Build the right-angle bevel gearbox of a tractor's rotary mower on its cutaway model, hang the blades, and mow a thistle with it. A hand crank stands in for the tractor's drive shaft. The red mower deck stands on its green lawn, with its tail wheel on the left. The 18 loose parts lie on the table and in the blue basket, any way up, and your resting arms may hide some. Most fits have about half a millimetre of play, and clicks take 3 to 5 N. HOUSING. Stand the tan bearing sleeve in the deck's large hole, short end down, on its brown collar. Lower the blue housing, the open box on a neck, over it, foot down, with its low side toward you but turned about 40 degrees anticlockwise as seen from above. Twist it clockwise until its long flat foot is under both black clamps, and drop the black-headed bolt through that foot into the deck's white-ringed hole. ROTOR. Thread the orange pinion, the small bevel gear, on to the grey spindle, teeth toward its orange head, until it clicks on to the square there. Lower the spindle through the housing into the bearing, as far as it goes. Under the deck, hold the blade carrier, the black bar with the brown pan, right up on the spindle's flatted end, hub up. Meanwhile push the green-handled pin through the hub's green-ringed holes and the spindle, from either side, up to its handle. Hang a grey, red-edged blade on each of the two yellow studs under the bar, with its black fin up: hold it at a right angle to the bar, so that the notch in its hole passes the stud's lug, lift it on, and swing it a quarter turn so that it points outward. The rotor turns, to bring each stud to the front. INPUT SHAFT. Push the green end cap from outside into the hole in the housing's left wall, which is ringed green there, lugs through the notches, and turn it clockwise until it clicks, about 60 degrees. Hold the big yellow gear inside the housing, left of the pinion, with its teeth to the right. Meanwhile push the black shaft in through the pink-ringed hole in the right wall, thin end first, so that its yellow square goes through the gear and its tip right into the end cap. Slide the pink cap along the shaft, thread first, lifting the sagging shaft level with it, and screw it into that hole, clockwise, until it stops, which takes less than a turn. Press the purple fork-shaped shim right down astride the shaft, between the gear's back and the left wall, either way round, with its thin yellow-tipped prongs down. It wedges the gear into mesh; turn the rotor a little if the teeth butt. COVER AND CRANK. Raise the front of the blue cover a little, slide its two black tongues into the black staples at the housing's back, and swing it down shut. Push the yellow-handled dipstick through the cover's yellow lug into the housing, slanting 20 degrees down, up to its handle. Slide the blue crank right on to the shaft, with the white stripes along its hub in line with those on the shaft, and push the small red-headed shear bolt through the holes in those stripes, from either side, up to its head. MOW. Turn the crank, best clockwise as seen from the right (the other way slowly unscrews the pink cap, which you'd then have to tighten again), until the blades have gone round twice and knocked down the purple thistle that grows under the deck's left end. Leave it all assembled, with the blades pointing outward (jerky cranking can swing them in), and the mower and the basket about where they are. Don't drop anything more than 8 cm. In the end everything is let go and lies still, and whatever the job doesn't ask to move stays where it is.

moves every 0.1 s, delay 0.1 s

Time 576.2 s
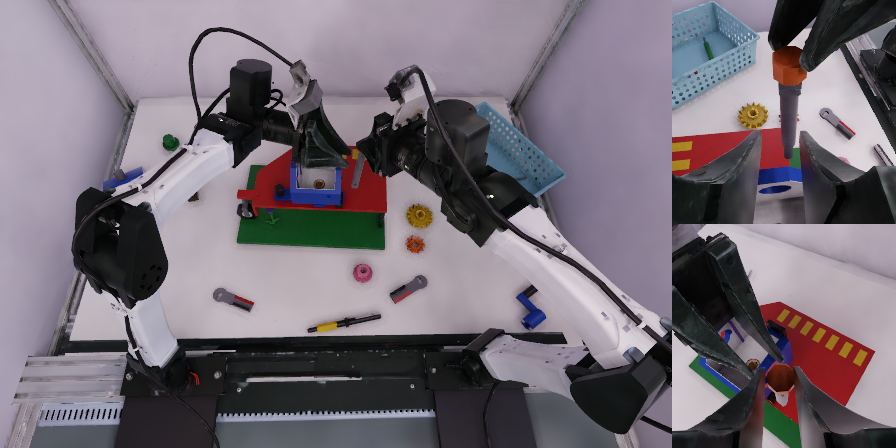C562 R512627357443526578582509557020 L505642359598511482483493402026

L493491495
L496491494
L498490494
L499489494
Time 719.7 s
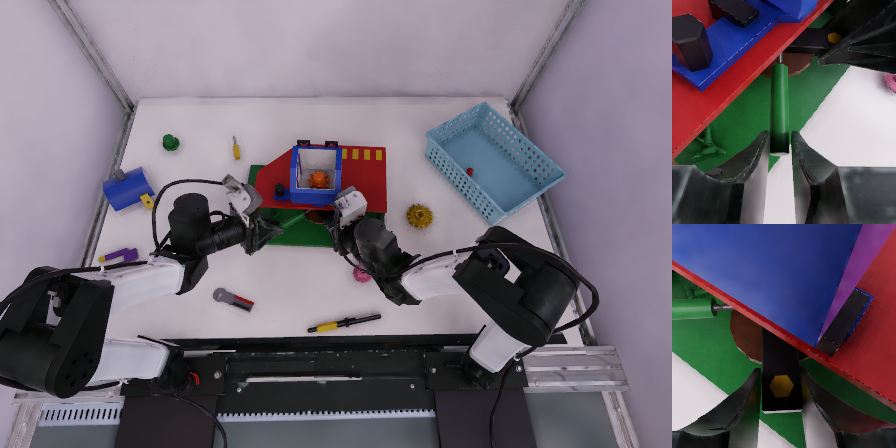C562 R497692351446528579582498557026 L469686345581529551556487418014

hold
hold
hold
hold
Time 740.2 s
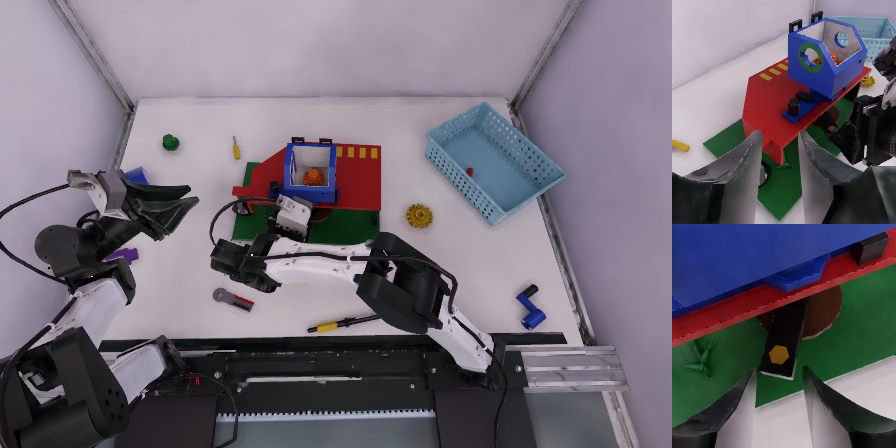C562 R480689347528534590593513466033 L434647341576488563564499423024

R507502496500500491500
R507502496500500491500
R507503496500499491500
R505504496500499493500
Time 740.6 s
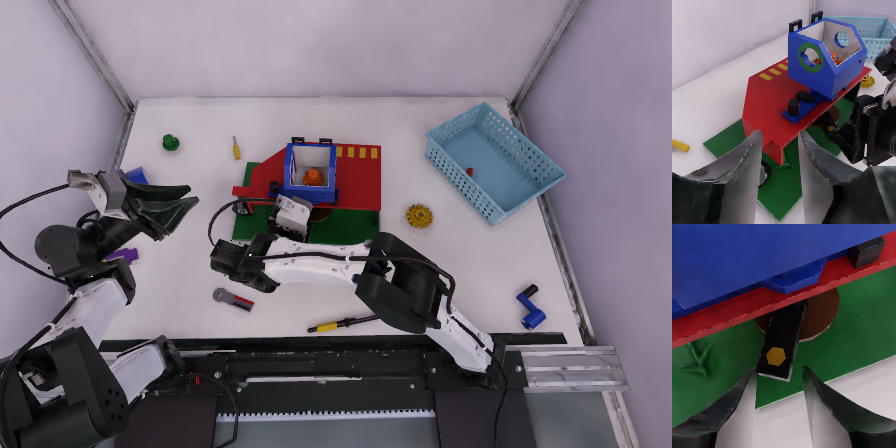C562 R481689347530532590594509466033 L434647341576488563564499423024

R503502497500499495500
R503501498
R502501500
hold
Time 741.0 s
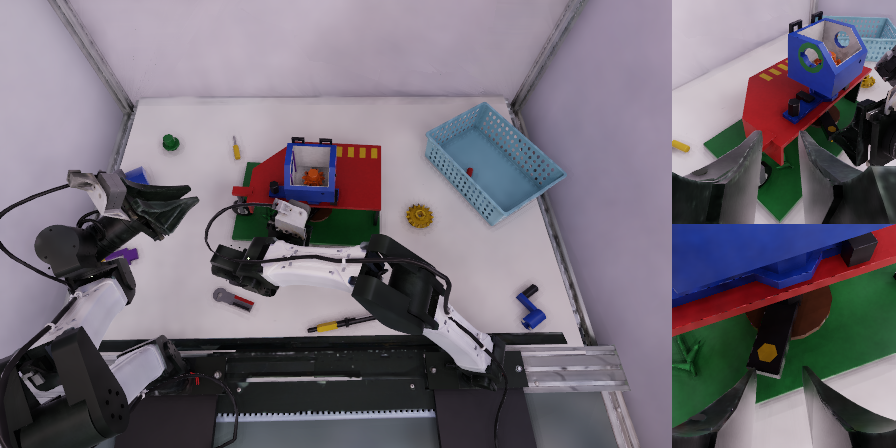C562 R482689346530531590594505467033 L434647341576488563564499423024

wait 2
R494505490497499501500
R488508479495498501500
R477513478495492503500
R468516480496486505500
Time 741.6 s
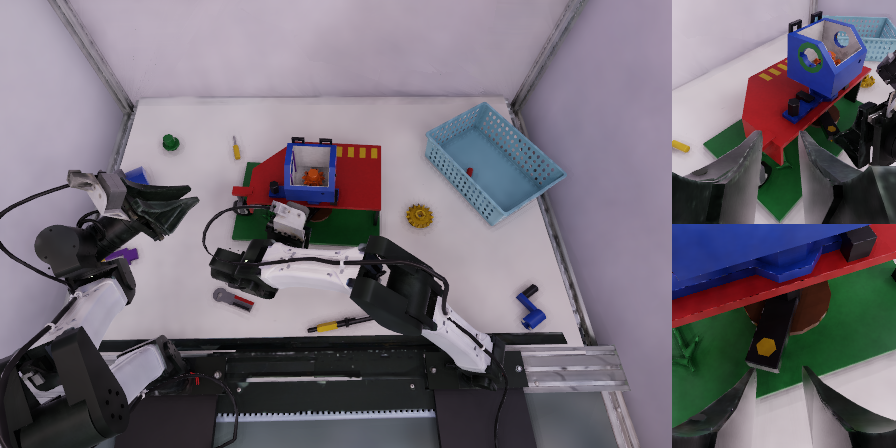C562 R479690343528531591595504469033 L434647341576488563564499423024

R462519491498481505483
R456518501500478505483
R448503509505477507487
R443491512509476508500
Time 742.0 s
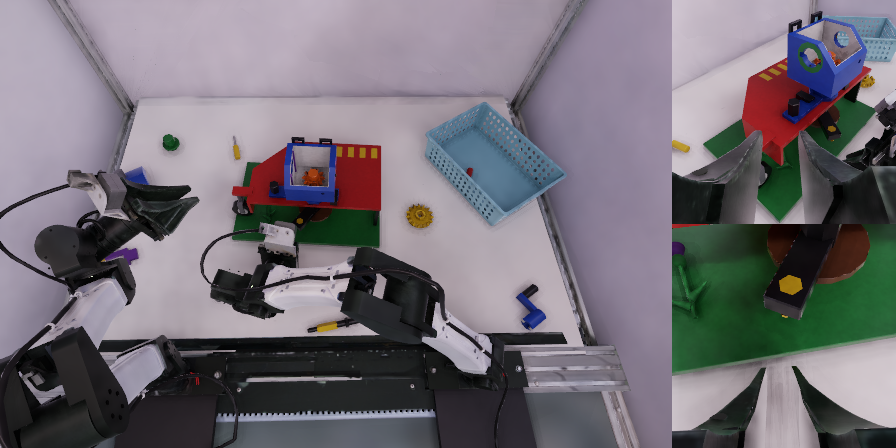C562 R474702340515531594599497485017 L434647341576488563564499423024

R452479519514477506500
R461472525517478505500
R471472530517481504500
R479474533516483504500
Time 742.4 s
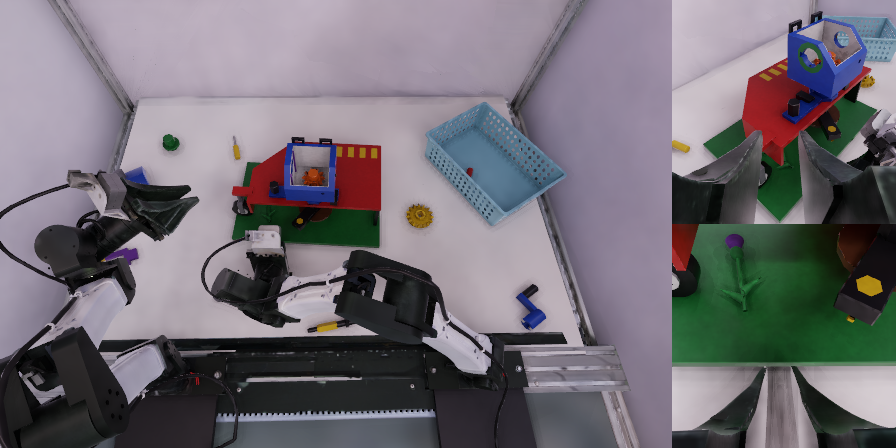C562 R465702343500521598600495501016 L434647341576488563564499423024

R485478534515486504500
R489485528511489504500
R489491520508491504500
R486491513505491505500
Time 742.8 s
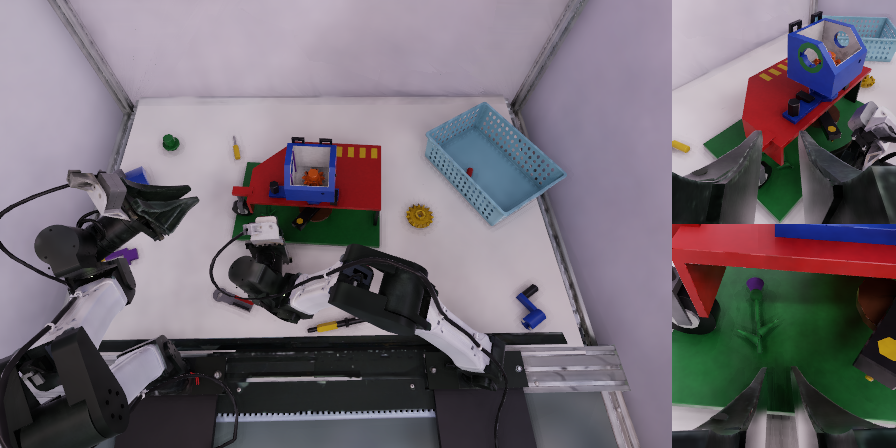C562 R465699352495511599600494506016 L434647341576488563564499423024

R486492511503492505500
R487496511502493505500
R488496510501493505500
R488496511501494505500
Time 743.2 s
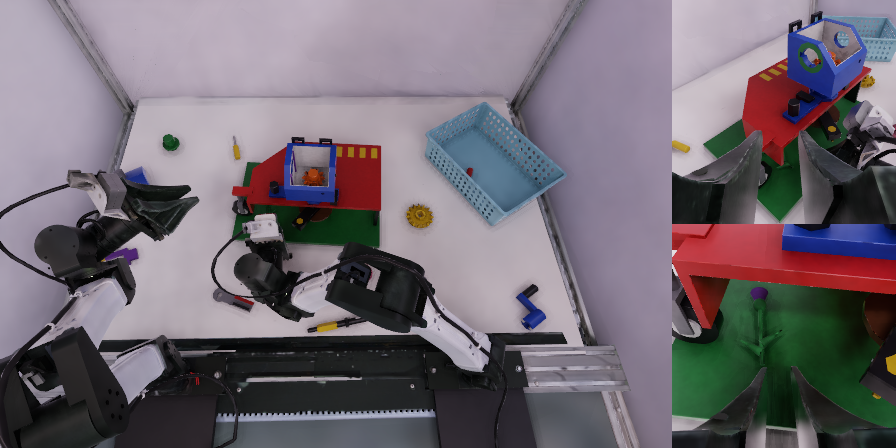C562 R464700353493510599599493508016 L434646341576488563564499423024

R486494512501494506500
R486493511502494507500
R485493510502494507500
R486492507502494507500
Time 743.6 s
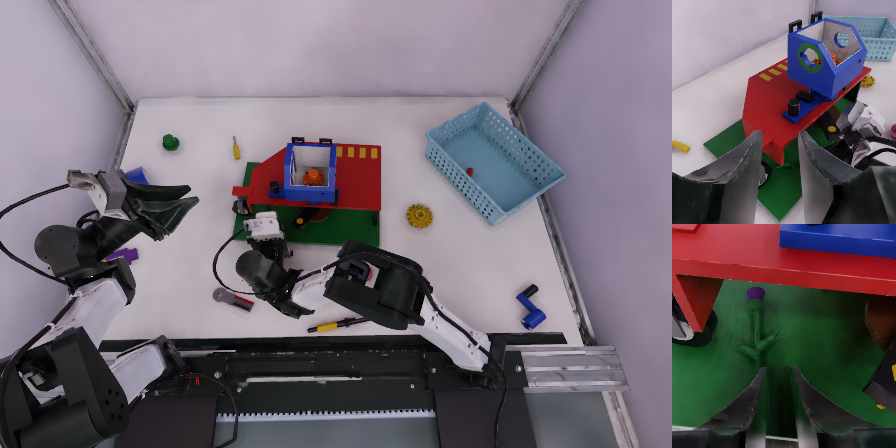C562 R464701355493510599599493508016 L434646341576488563564499423024

R485490506502494507500
R485489506502494507500
R485488506502494507500
R487490505501494506500
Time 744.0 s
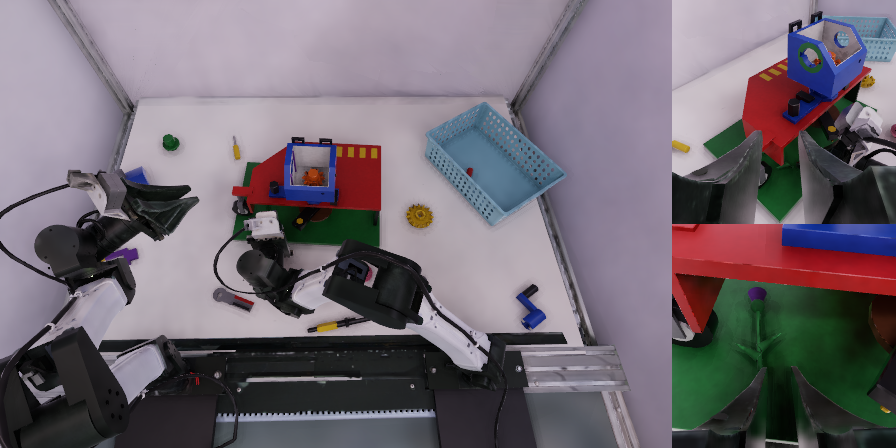C562 R463700356491509599599495509016 L434647341576488563564499423024

R491493503501496504500
R495497501500497502500
R497498500
hold
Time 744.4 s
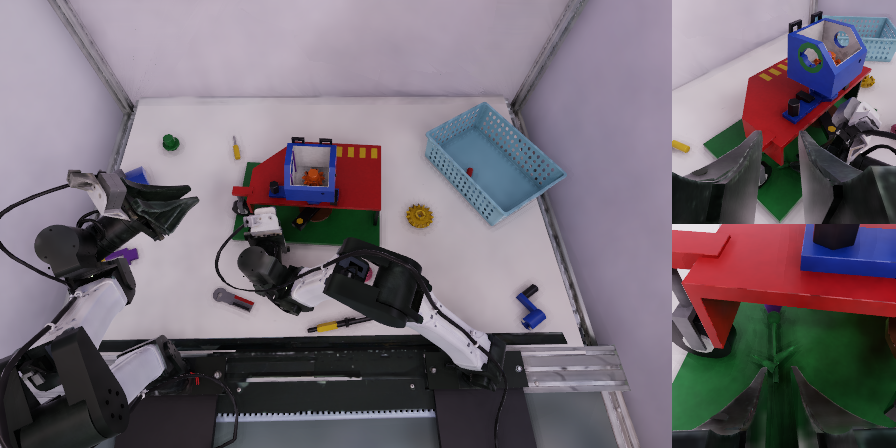C562 R460699357487508599599498513016 L434647341576488563564499423024

hold
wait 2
R500500505
R499502510
R499504514
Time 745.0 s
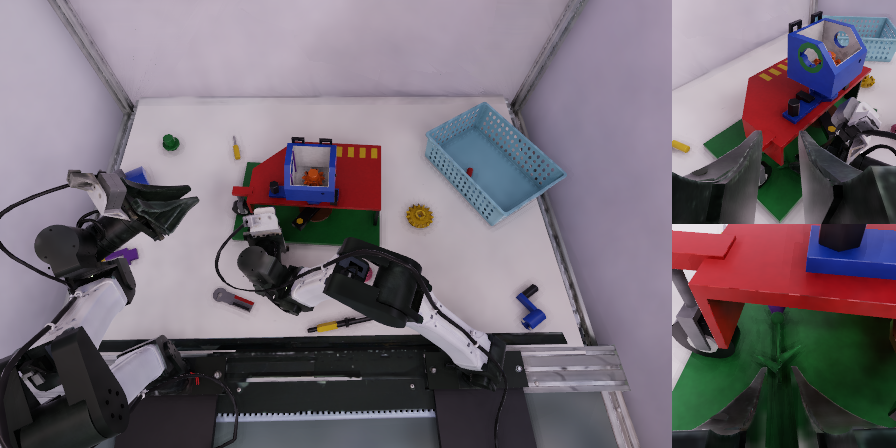C562 R460698358486508599599500514016 L434647341576488563564499423024

R500509515
R501513515498500497500
R500512513498499496500
R499510509498499497500
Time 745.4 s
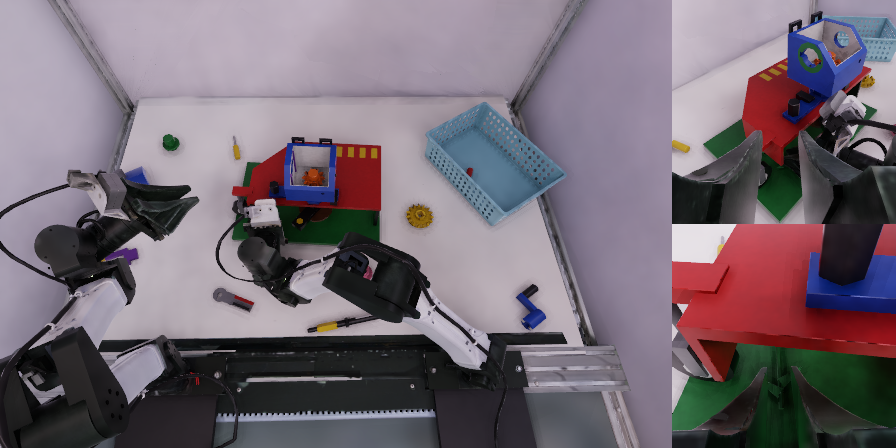C562 R459698363488508599599501512016 L434647341576488563564499423024

R499509507499499497500
R499510506499499497500
R499512507499499497500
R501510505499499497500
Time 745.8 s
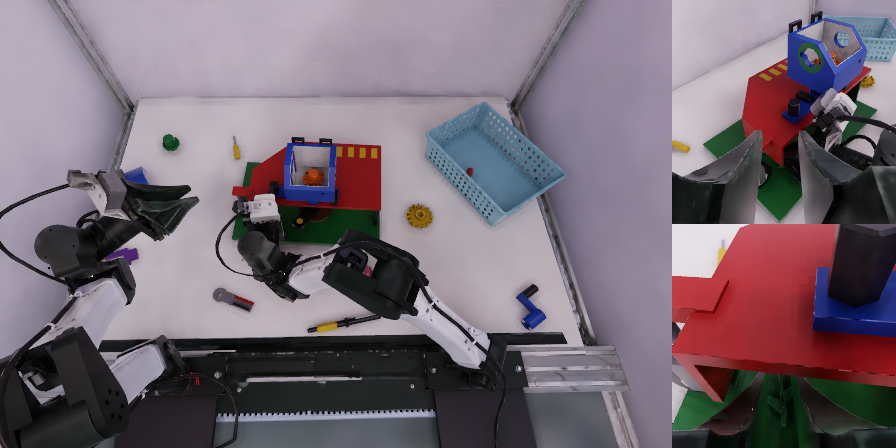C562 R458699365487507599599501513016 L434647341576488563564499423024

R501511504
R501513503
R500512501
R500511501
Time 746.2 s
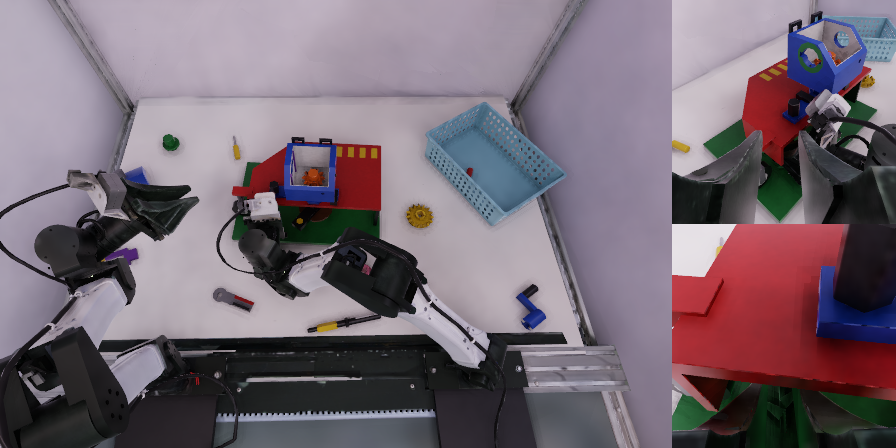C562 R458700366487508599599501513016 L434647341576488563564499423024

R501507500
R501504500
R501504500
R501504500
R501504500
R501504500
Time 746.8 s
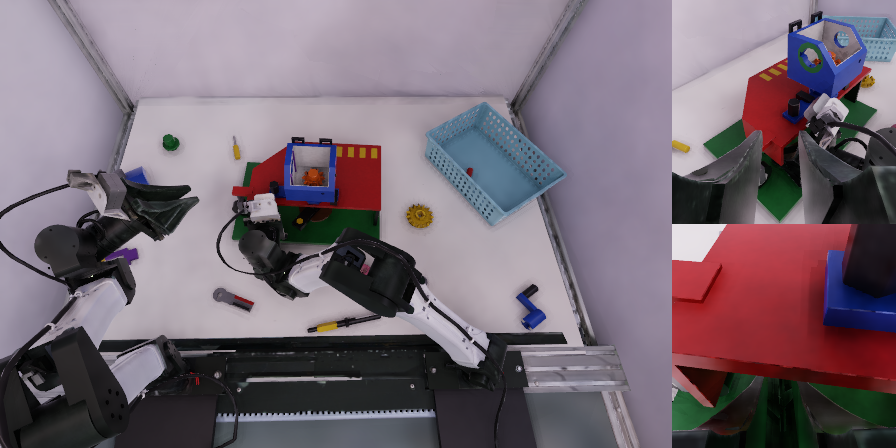C562 R458701366487508599599500514016 L434647341576488563564499423024

R501504500
R501504500
R501504500
R501504500
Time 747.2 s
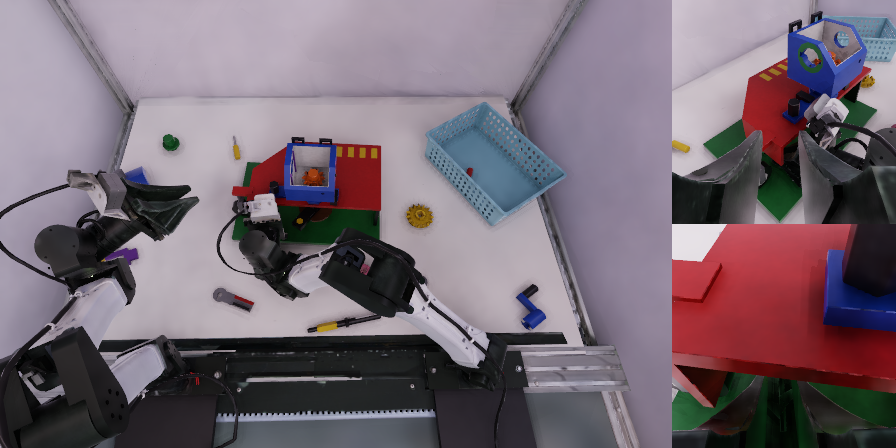C562 R458701366486508599599500514016 L434647341577488563564499423024

R501504500
R501504500
R501504500
R501503500
R501503500
R501503500
R501503500
R501503500
R501503500
R501503500
R501503500
R501503500
R501503500
R502501499499502501493
R503499499498504502493
R502498497497504502495
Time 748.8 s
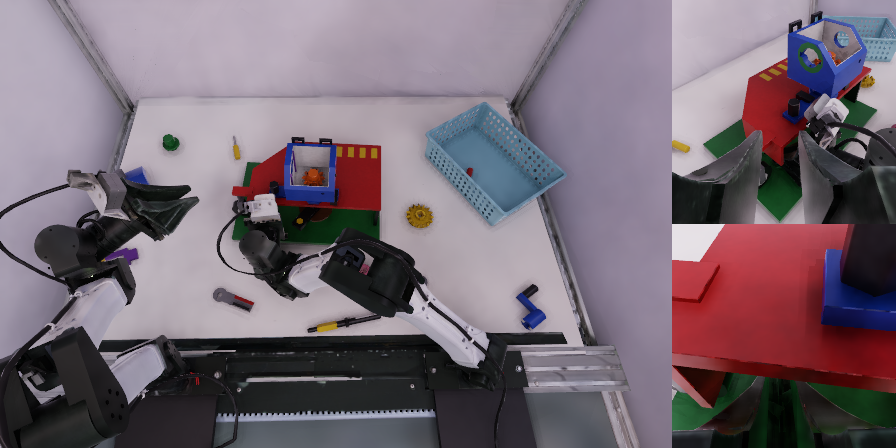C562 R459701367488508599599500512010 L434647341577488563564499423024

R499497496495504501500
R498497495495503500500
R498498495494503499500
R498499494494502498500
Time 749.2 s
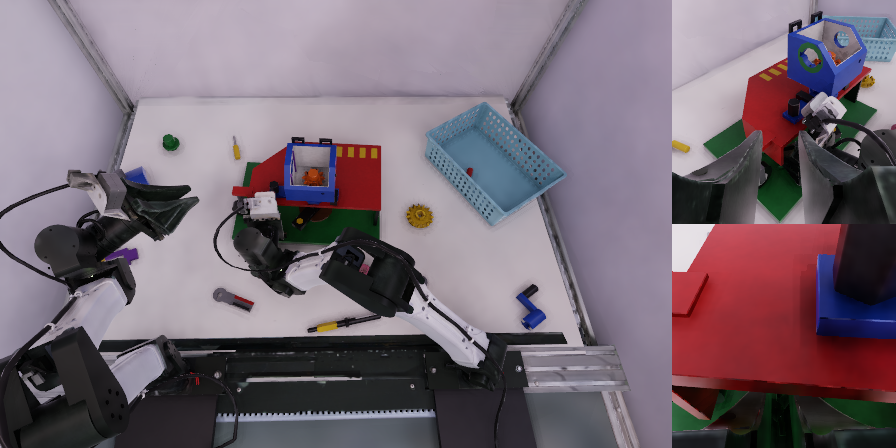C562 R459701367493511599600501507010 L434647341577488563564499423024

R499499495493502498500
R499501494494501498500
R499502494495500498500
R499502493496499499500
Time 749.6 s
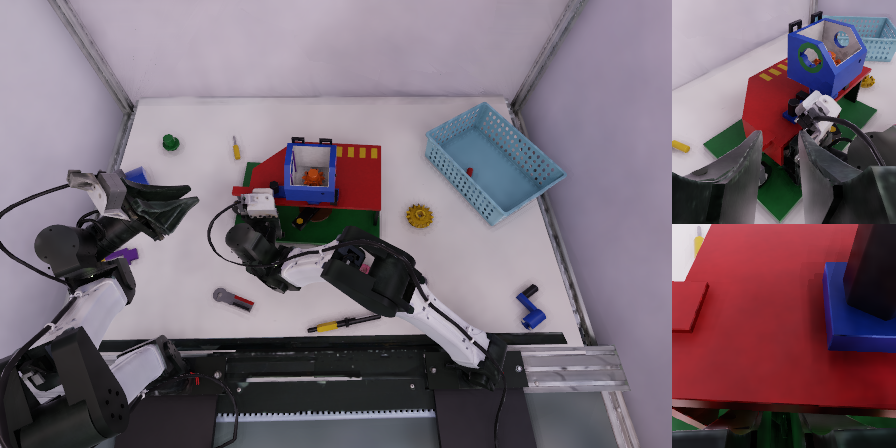C562 R459702368496514599600500504010 L434647341577488563564499423024

R499502493497498499500
R499502493497498499500
R499502493497498499500
R499501493497498499500
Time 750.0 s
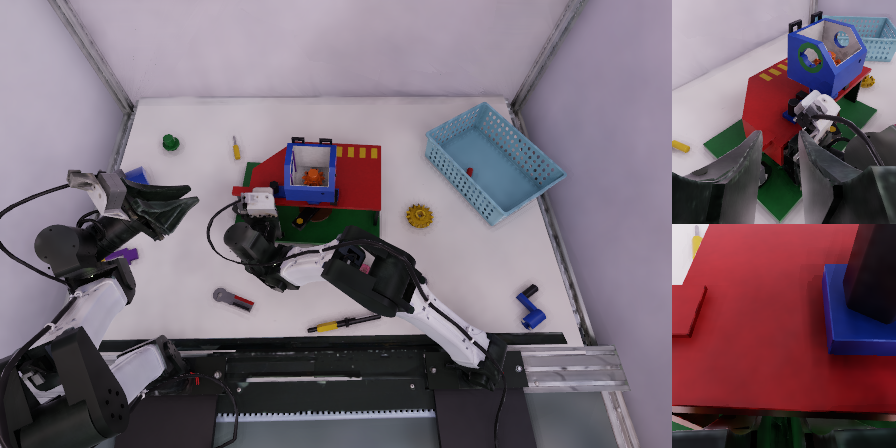C562 R459702368497515599600501503010 L434647341577488563564499423024

R499502493497498498500
R499501493497497498500
R499502493497497498500
R499501496498498499500
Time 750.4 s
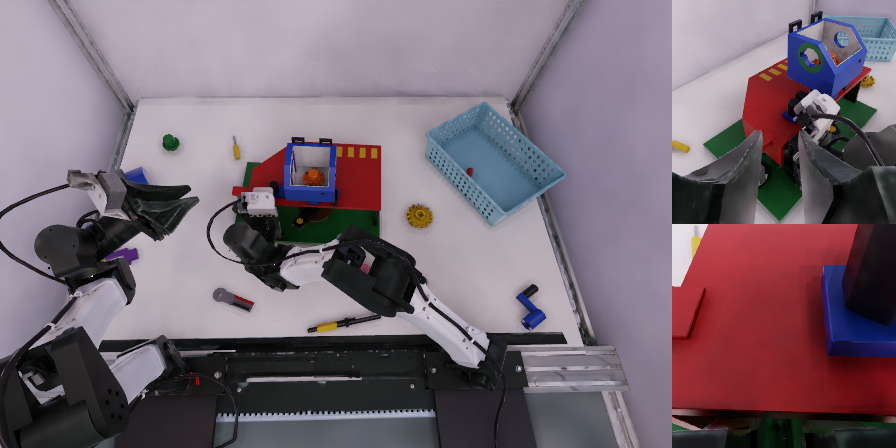C562 R459702368497515599600501503010 L434647341577488563564499423024

R500500499499500500500
R500500500
R500500500500500501495
R500500499500500501495
R500500499500500501495
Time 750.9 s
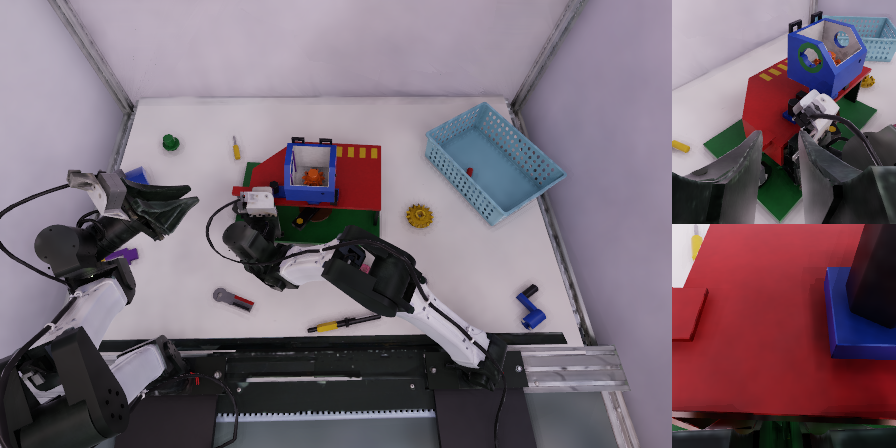C562 R458702368496516599600501504004 L434647341577488563564499423024

hold
hold
R502501499
R502500499500501500506
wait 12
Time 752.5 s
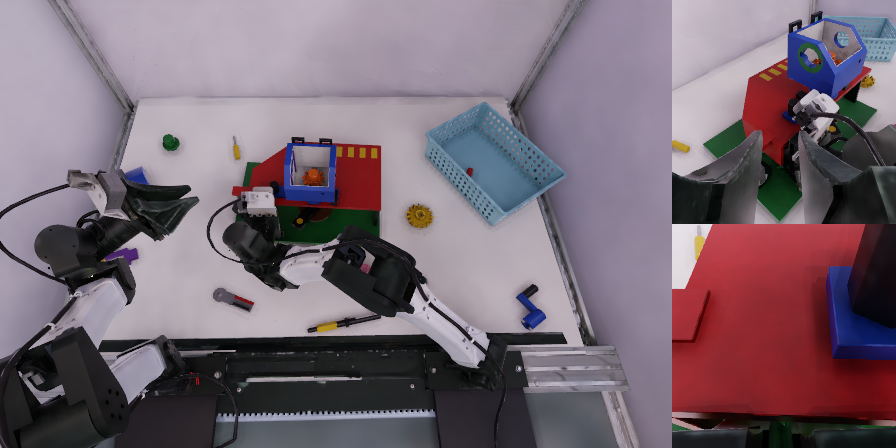C562 R458702368497516599600503503003 L434647341577488563564499423024

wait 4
R502502498501499498500
R502504495501499497500
R502502495504499497500
R503499495505499496500
R504497495507500496500
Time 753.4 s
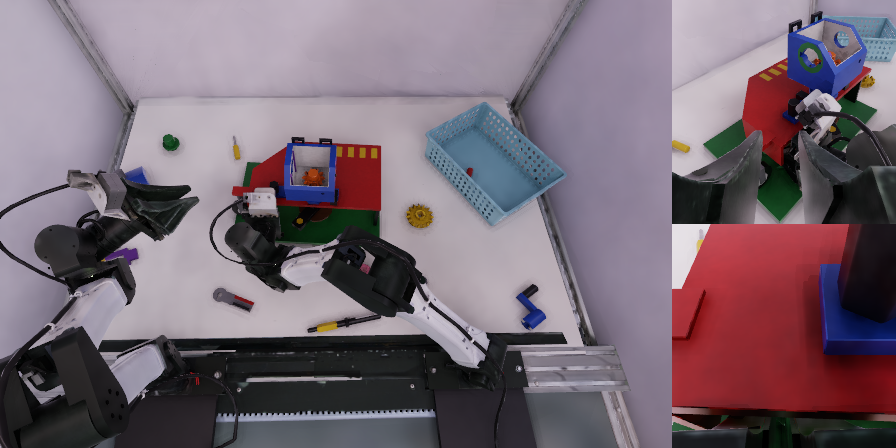C562 R459701368495513599600505504003 L434647341577488563564499423024

R504495494508501496500
R504493493508502496500
R503491492508502496500
R503492493506503497500
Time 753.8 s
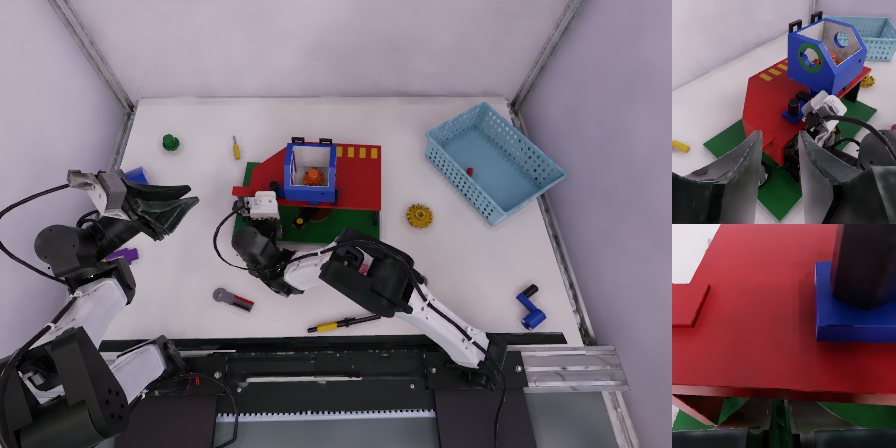C562 R459700367493508599600504507003 L434647341577488563564499423024

R503490492505503497500
R503489492503504498500
R503490493503503499500
R502490492502504499500
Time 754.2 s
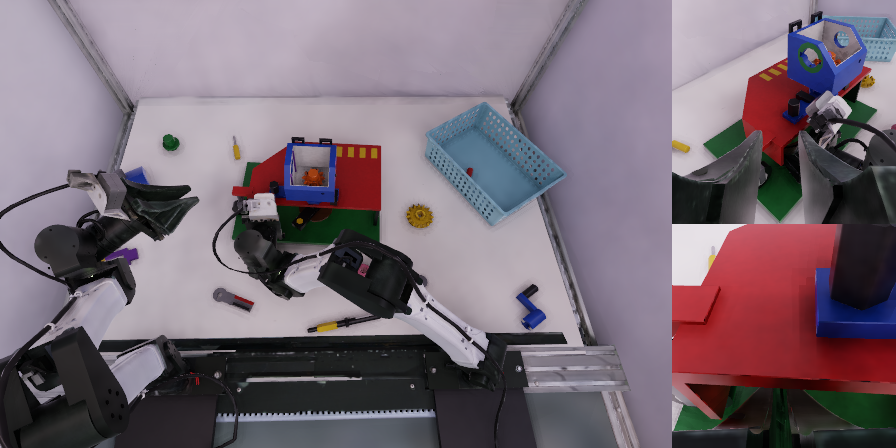C562 R459699367493506600600504507003 L434647341577488563564499423024

R502489490502503499500
R502487489502503499500
R502485487502503500500
R502483485502504500500
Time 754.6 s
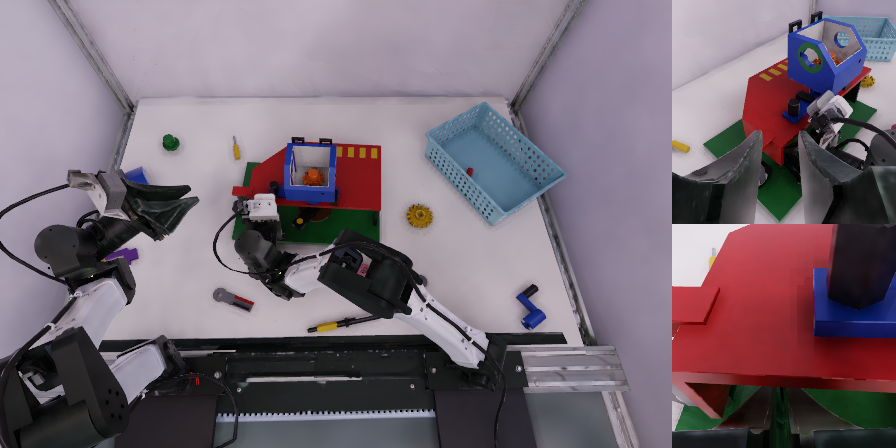C562 R459699366493505600600505507003 L434647341577488563564499423024

R501482483502504500500
R501483482501504499500
R501485482501503499500
R501488485
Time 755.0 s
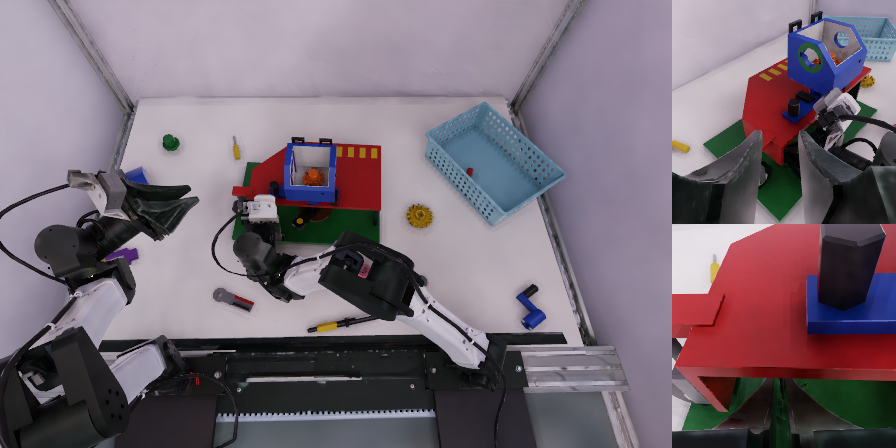C562 R459696364495504600600506505003 L434647341577488563564499423024

R500491489
R496488494501499501506
R490479499503498506500
R488477500503497507500
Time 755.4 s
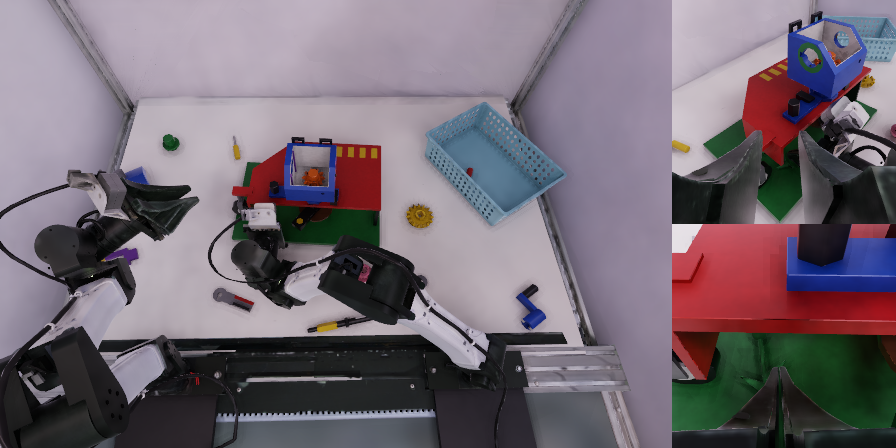C562 R462700361500507600600497501000 L434647341577488563564499423024

R500500500500500500500
hold
hold
hold
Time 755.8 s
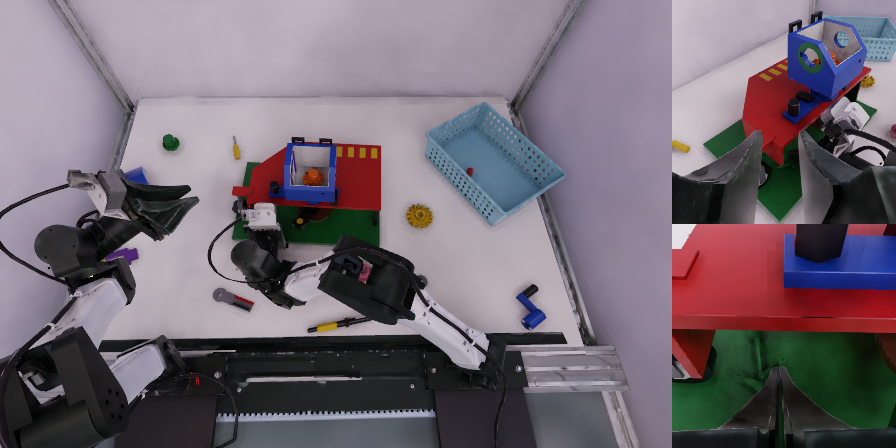C562 R463700361500507600600496500000 L434647341577488563564499423024

R498498500
R498498500
R494494502500498503514
R490491504499496505511
R487487505497495506509
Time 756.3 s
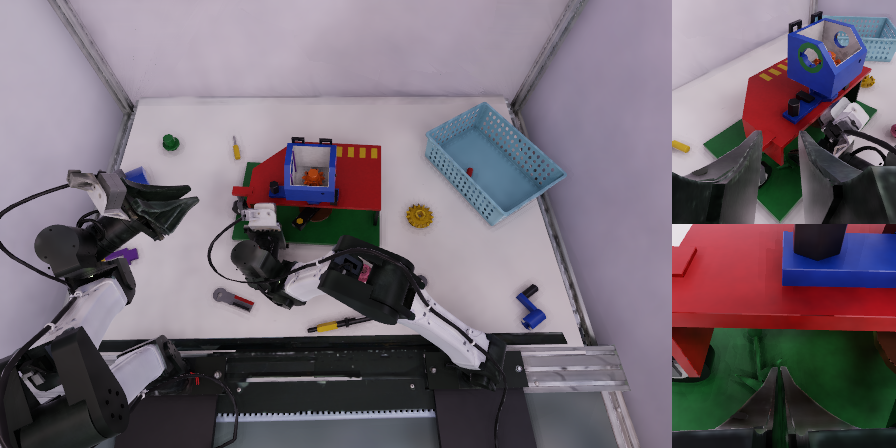C562 R463700361500507600600496500012 L434647341577488563564499423024

R485483507496494507500
R484481507495494506500
R484478509496494507500
R484480511498495507500
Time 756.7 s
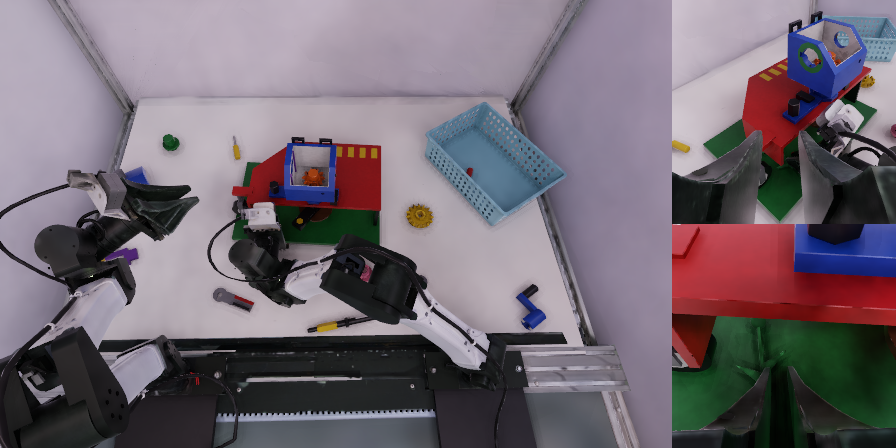C562 R462702361497513599600495504011 L434647341577488563564499423024

R486483512499496507500
R487484512500496507500
R487485513501497507500
R487487514501497507500
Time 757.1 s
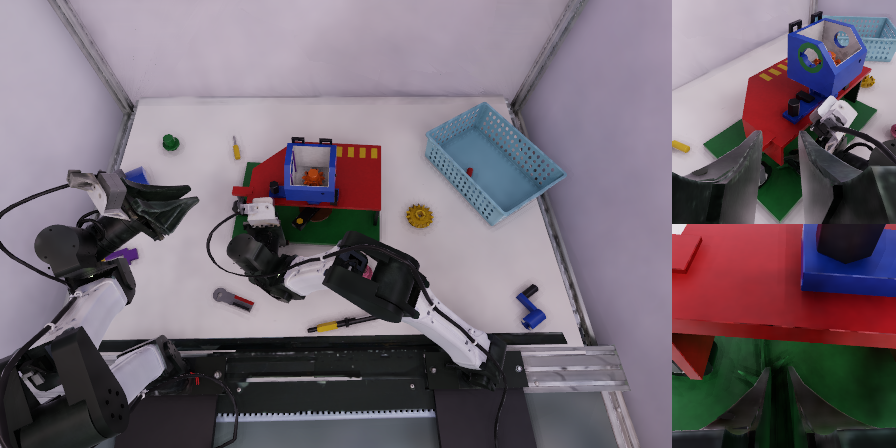C562 R462702362497514599600494504011 L434647341577488563564499423024

R487488515501497507500
R487488515501497508500
R487488514501497508500
R487488514501497508500
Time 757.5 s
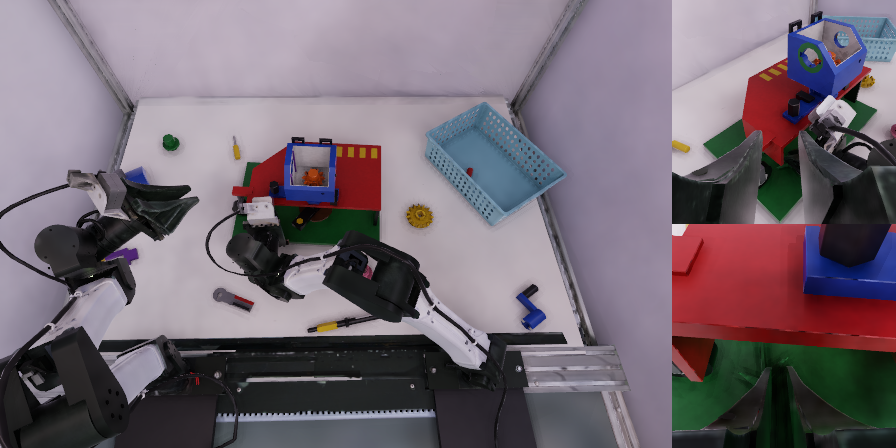C562 R462702362497515599600493504011 L434647341577488563564499423024

R487488514501497508500
R487488514501497508500
R487488514501497509500
R487488514501497509500
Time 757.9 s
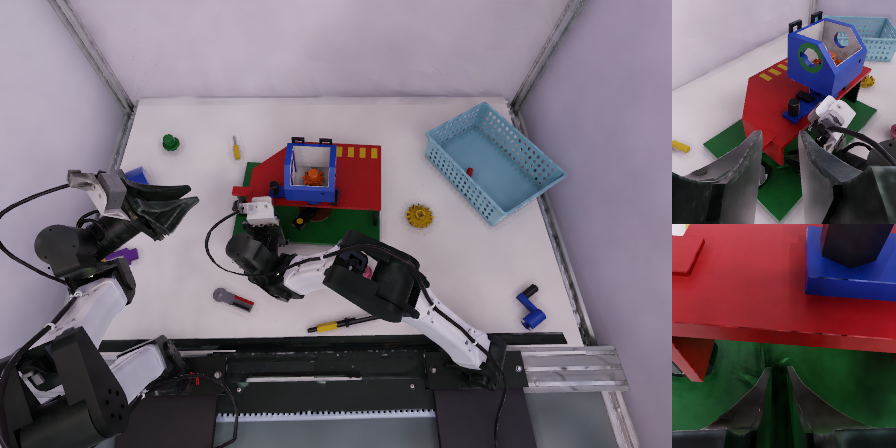C562 R462702362497515599600492504010 L434647341577488563564499423024

R487488514502497509500
R492493507501498505500
R496497502501499502500
R498498501
R496496504501499504500
R496495507501499505500
R494494509501499506500
R493494510501498508500
R491493512501498508500
R490493514501498508500
R489493515501498509500
R489493517501497509500
R487492518501497509500
R486492520501497510500
R486494520501496510500
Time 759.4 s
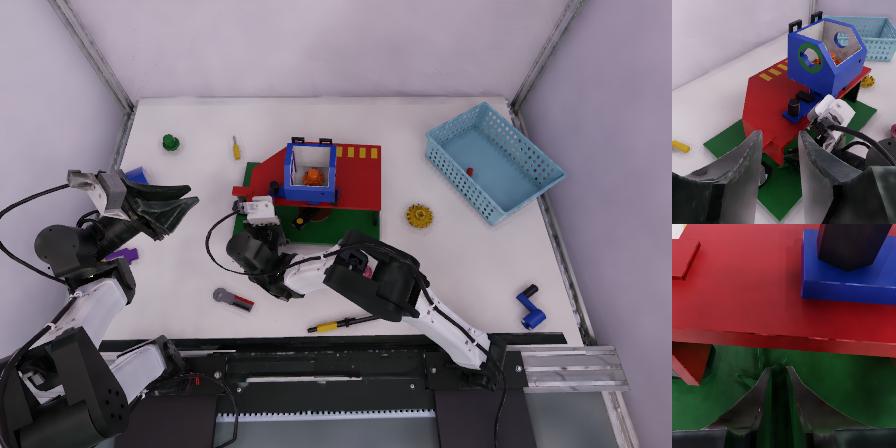C562 R462702363497515599600492504010 L434647341577488563564499423024

R486497520501496510500
R486496520502496510500
R486496520502496510500
R486496520502496510500
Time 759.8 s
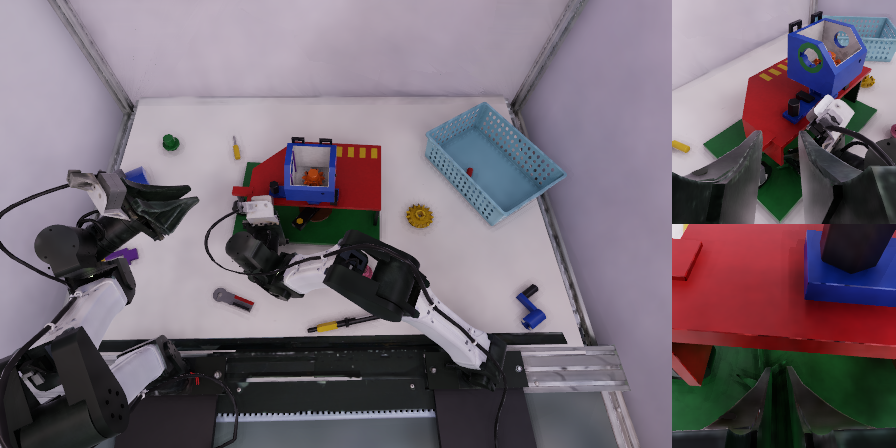C562 R462702363497515599600491504010 L434647341577488563564499423024

R486496520501496511500
R486496519501496511500
R486497520501496511500
R486496519501496511500
R485496519501496511500
R488496516501497509500
R490497513501497508500
R491497510501498507500
R493497508501498505500
R494497506501499504500
R496498503501499503500
R497498501500499502500
R497498501
R497498501
R497498502
R498498502
R497498502
R497498501
R497499501
R497498501
R497498501
R498498501
R498498501
R498498501
R498498501
R498498501
R498498501
R498499501
R498498501
R498499501
R498499501
R498499501
R498497496500498502500
R499497490500497504500
R498495487500496506500
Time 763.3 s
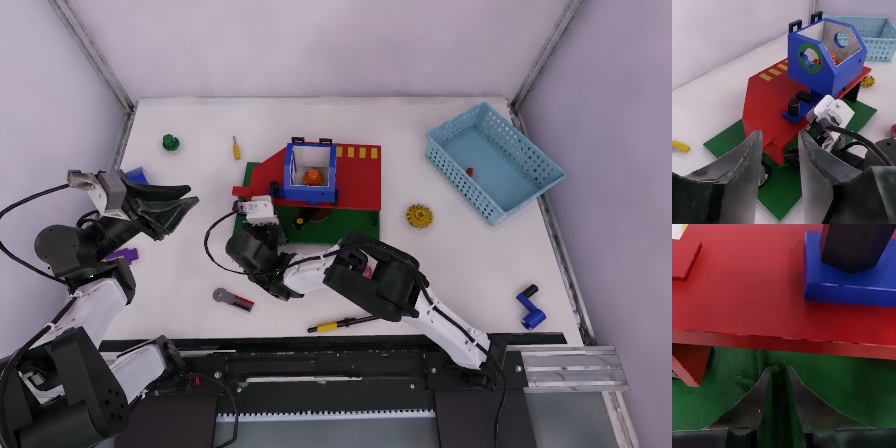C562 R462702363497515599600492504010 L434647341577488563564499423024

R497493484501495508500
R497488489502498506500
R496483491502501505500
R495480494502502503500
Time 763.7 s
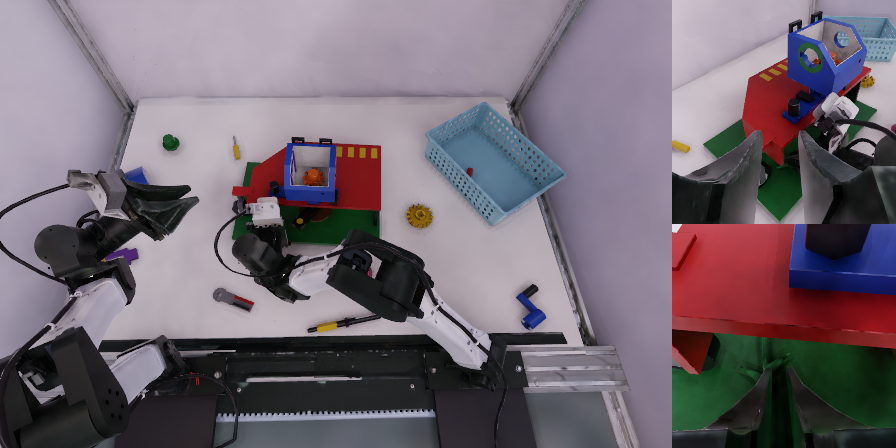C562 R462702361491516598600499509010 L434647341577488563564499423024

R495479494502502502500
R494478497503502501500
R493479500503502501500
R493479502503502501500
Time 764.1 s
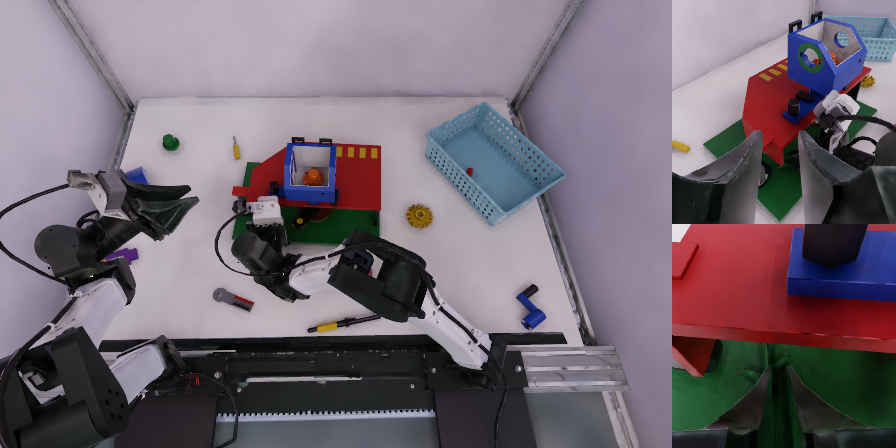C562 R461700362491516598600501509010 L434647341577488563564499423024

R496482501503503500500
R500487500502504499500
R502489499502504498500
R503490499502504498500
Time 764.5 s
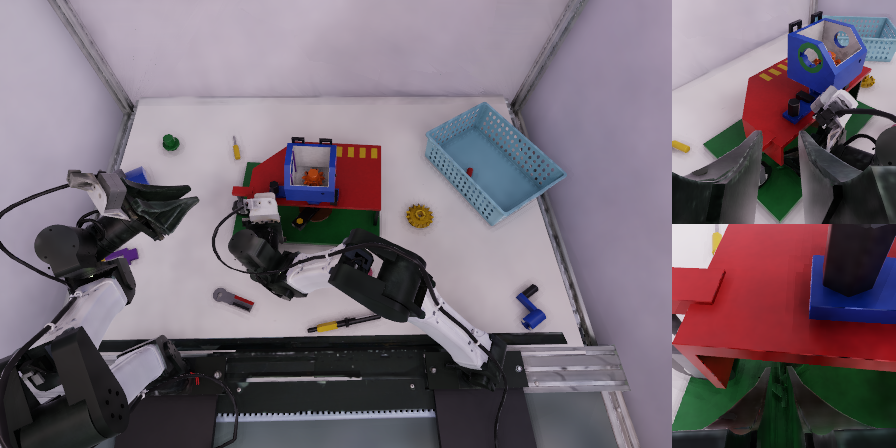C562 R459698362489515598599503510010 L434647341577488563564499423024

R503491499502504497500
R503491499502504497500
R504491499502504498500
R504493498501504497500
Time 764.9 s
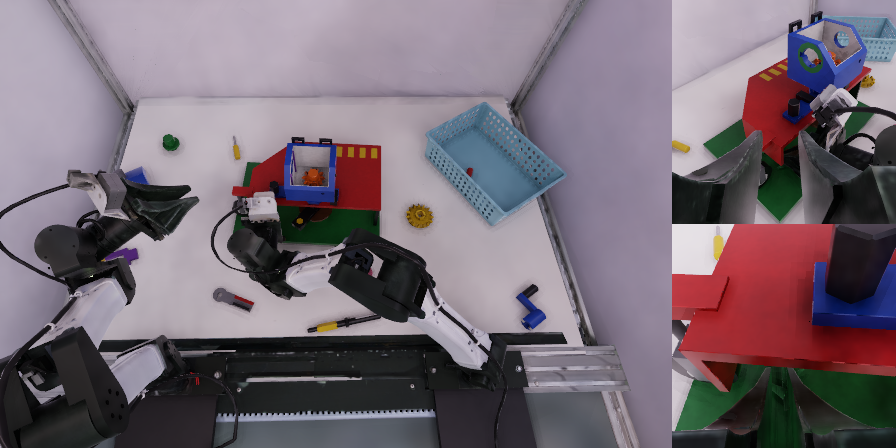C562 R459697363490515598600503509010 L434647341577488563564499423024

R504495498501503497500
R502496498
R500496499
R500497500
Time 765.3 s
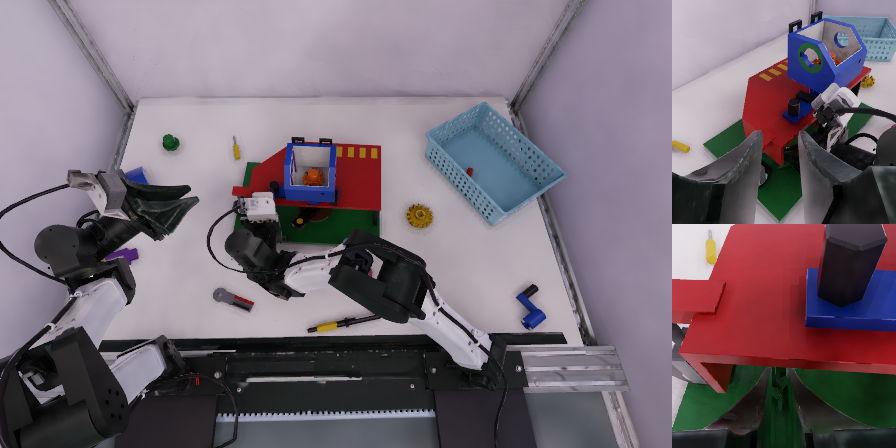C562 R460696362493514599600500507010 L434647341577488563564499423024

hold
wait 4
R499501503
R498500505501499500500
R497501507
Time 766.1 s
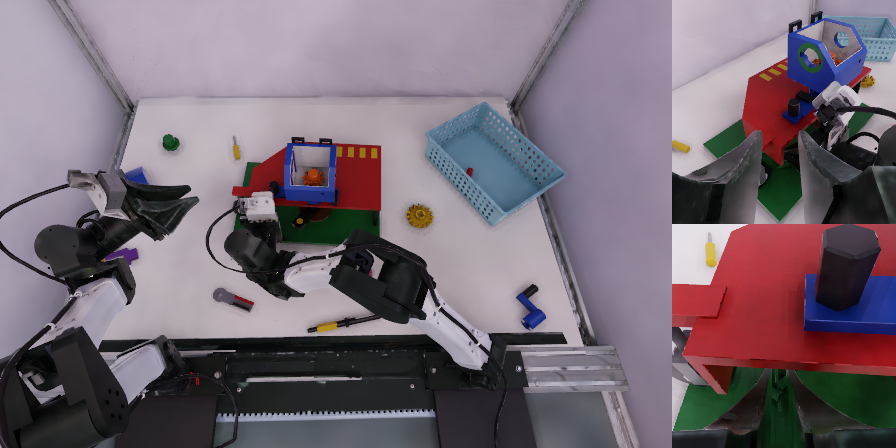C562 R460696362494514599600500506010 L434647341577488563564499423024

R497504509
R497507509
R497512509
R499518509
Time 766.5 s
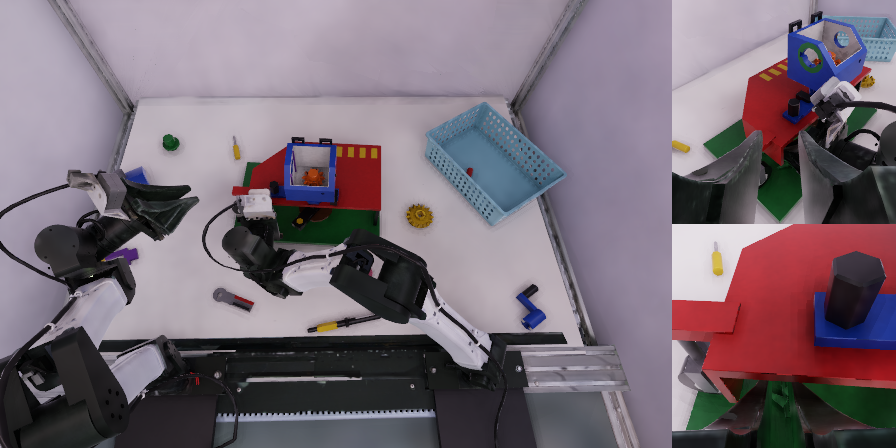C562 R458693363493512599600501507010 L434647341577488563564499423024

R500522510
R500526509498499498500
R500528509498498498500
R501527508498499498500
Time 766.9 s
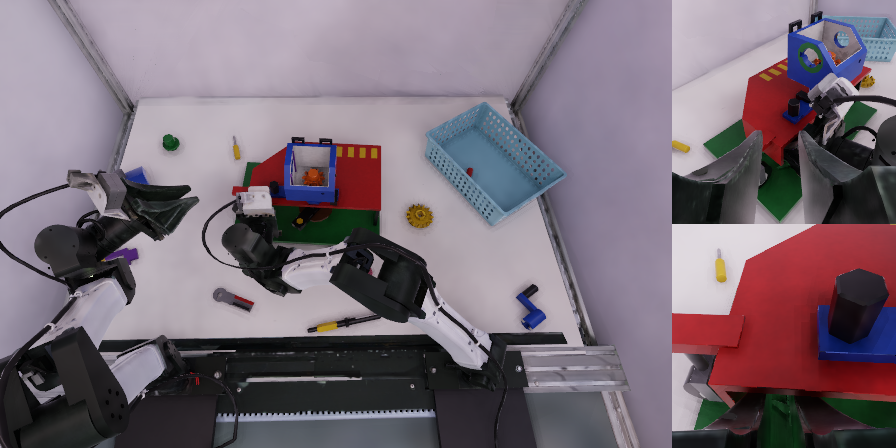C562 R458692364493511599600502507010 L434647341577488563564499423024

R502526507498499497500
R502525506498499498500
R502524506498499498500
R502524506498499498500
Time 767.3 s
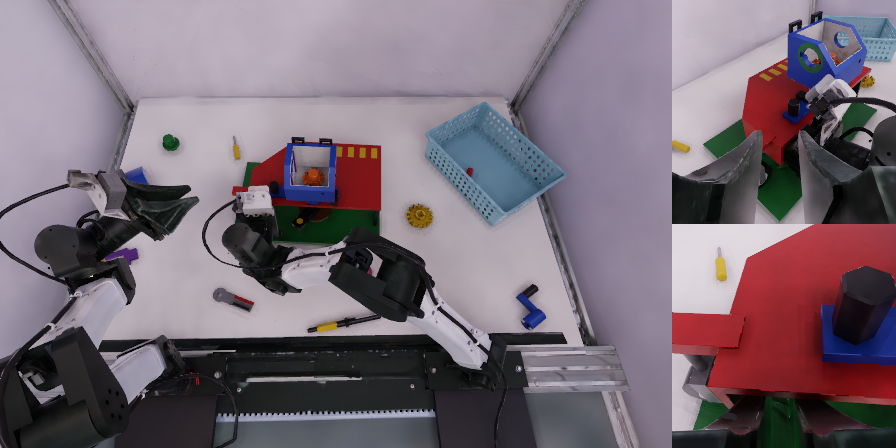C562 R457693365493512599600502507010 L434647341577488563564499423024

R502523504498499498500
R501516501
R498506499
R497498498
